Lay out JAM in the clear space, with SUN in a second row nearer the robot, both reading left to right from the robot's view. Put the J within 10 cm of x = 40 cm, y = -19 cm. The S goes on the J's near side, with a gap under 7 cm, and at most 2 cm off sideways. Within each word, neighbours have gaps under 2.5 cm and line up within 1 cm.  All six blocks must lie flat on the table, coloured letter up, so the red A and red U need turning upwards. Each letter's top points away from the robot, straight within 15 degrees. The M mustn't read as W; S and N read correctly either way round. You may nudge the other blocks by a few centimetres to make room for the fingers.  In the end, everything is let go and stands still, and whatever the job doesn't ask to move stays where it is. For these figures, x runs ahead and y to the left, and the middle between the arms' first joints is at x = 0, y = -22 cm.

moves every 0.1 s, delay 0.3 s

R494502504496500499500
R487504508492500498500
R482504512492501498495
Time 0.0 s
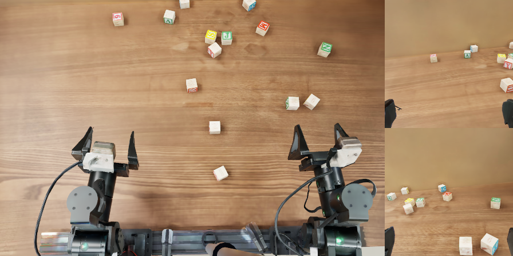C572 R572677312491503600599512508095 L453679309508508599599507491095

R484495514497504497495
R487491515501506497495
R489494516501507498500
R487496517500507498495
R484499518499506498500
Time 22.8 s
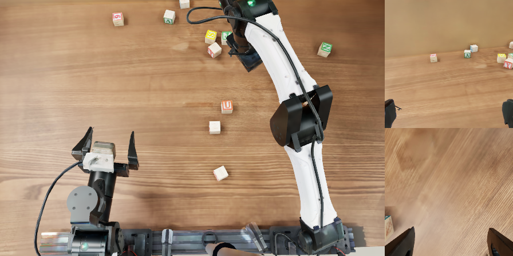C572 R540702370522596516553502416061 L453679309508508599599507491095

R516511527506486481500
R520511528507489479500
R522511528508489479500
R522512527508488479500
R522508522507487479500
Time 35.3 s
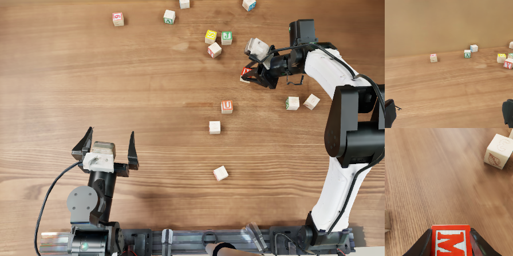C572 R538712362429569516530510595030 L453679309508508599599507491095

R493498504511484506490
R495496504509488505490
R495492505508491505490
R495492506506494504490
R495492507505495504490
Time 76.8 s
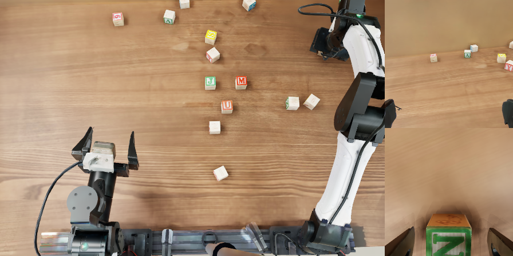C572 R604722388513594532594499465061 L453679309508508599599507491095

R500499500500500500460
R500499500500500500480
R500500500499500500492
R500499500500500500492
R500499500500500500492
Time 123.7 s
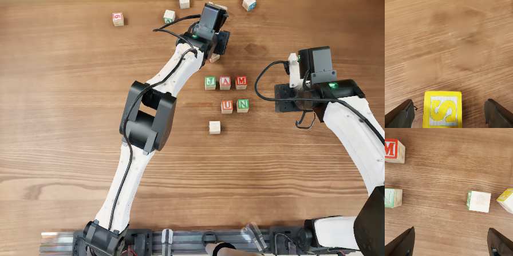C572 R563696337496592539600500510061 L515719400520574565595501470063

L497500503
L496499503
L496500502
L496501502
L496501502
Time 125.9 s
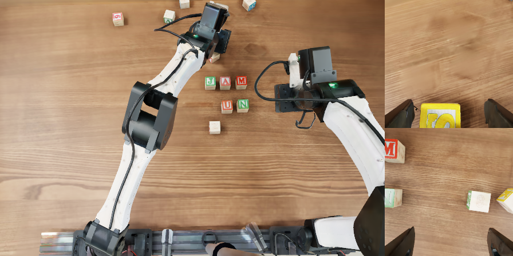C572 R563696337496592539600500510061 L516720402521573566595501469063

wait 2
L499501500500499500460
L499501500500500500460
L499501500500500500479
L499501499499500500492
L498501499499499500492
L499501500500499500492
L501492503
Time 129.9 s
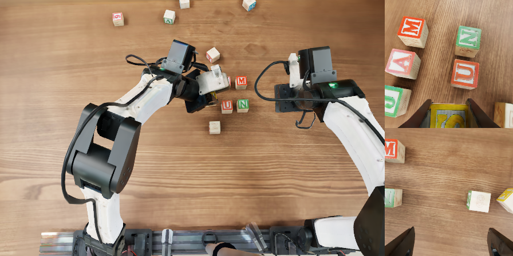C572 R563696337496592539600500510061 L515711343566574511519498402029

L502515495499506498490
L502510496499505498490
L503508497499504498490
L504507498499503498490
L505508500499502498490
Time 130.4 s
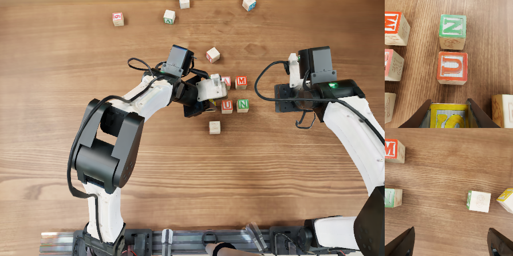C572 R563696337496592539600500510061 L516715341567574506508500400029

L506507501
L506505500
L505502499
L505499499
L505498499
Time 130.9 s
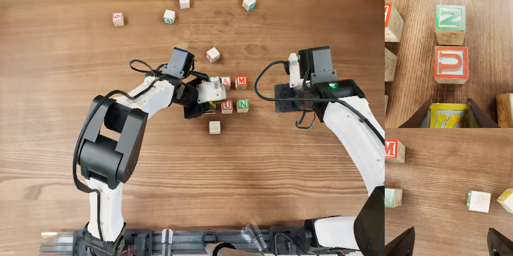C572 R563696337496592539600500510061 L516719341568574504506500400029

L505498499
L505498499
L505499499
L505498499
L505498499
L504498500
L504498500
L504498500
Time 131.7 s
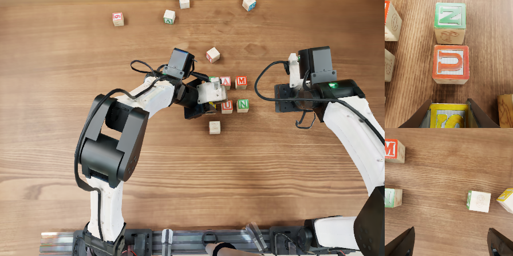C572 R563696337496592539600500510061 L516720341568573504506500400029

L504498500
L504498500
L504498500
L503498501
L502498502
L501498502
L501498503
L501498503
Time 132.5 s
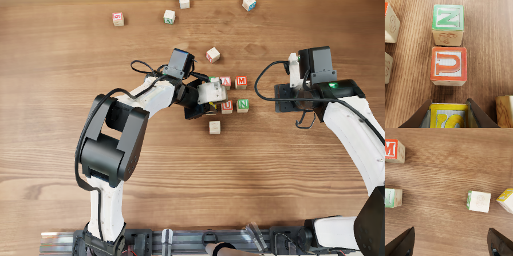C572 R563696337496592539600500510061 L517720340569573503505499400029

L501498502
L501498502
L501498502
L501498502
L501498502
L501498502
L501498502500500500527
L501498502500500500527
L501498502500500500517
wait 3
L502492504
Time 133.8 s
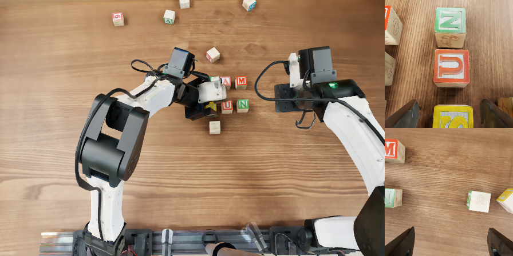C572 R563696337496592539600500510061 L517719341569572503505499400055

L505485507
L502473507
L496467503
L483467498501496500500
L473462497504494500500
L466460497505492500500
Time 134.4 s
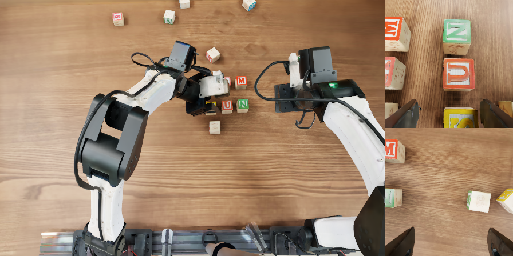C572 R563696337496592539600500510061 L517716342568573501505497400055

L459470492503489502500
L456482488501487504500
L453487486499485505500
L465491490499488504500
L464490492499488505500
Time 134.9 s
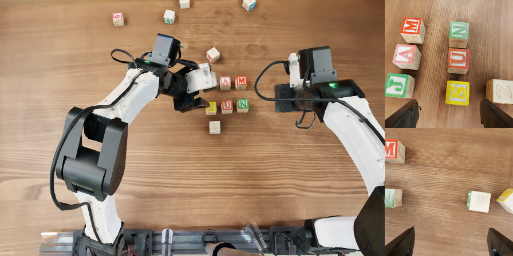C572 R563696337496592539600500510061 L508704342568573508513499401055

L460492490499486505500
L454492490499484506500
L452490491499483506500
L452490490499483506500
L453492489498483506500
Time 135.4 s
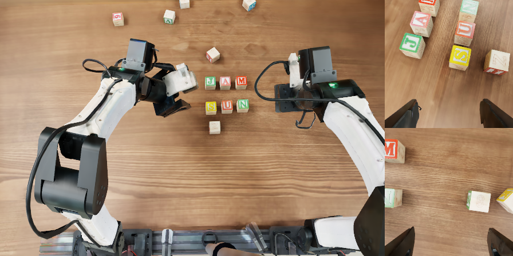C572 R563696337496592539600500510061 L494701339564575518529498404055

L452493488498483506505
L452494488498482505505
L455495488498483505500
L460498488497486505500
L466500488497489505500
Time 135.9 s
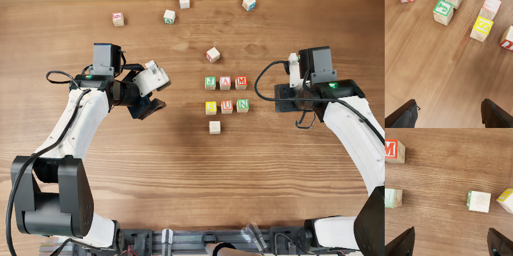C572 R563696337496592539600500510061 L476696338556578529548499412058

L471502489498491504500
L476502489499492504500
L482501489499494503500
L485502489499496503500
L486503489499496503500
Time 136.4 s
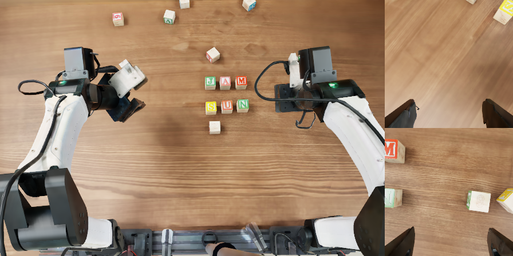C572 R563696337496592539600500510061 L462695337549580536561498421059

L487504489499497503500
L487504489499497503500
L487504489499498503500
L487505489499498503500
L490504489499498503500
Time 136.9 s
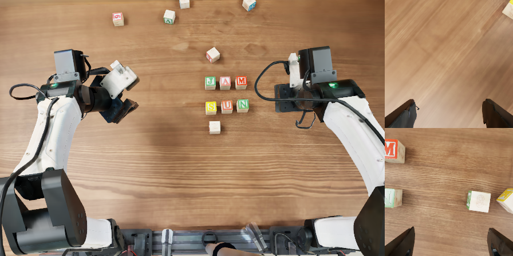C572 R563696337496592539600500510061 L458695336547580537565498424059

L494504489499499503500
L496504489
L496503490
L496503490
L496503490
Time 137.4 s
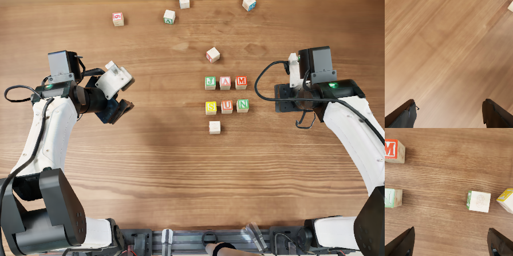C572 R563696337496592539600500510061 L455695336546580538566498425059

L496503490
L496503490
L496502492
L497500496
L498500498
L499500498
hold
L499500498
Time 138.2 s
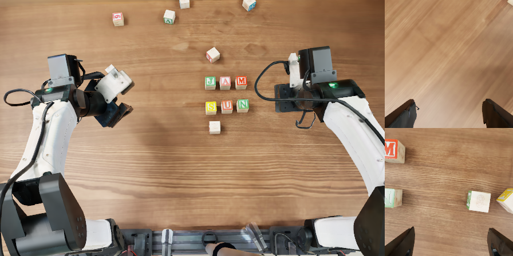C572 R563696337496592539600500510061 L454696334544582538566499425059

hold
hold
hold
hold
hold
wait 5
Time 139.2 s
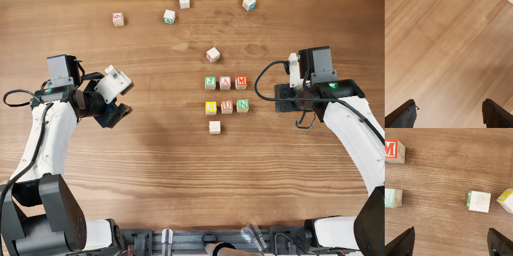C572 R563696337496592539600500510061 L454696334543582538566499425059

hold
hold
hold
hold
hold
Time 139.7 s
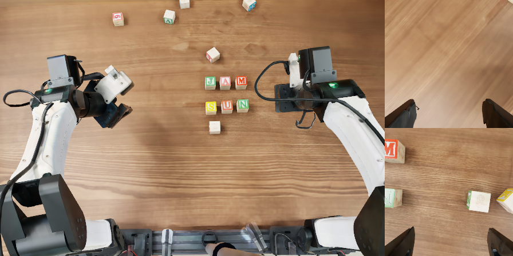C572 R563696337496592539600500510061 L454696333543582538566499425059

done
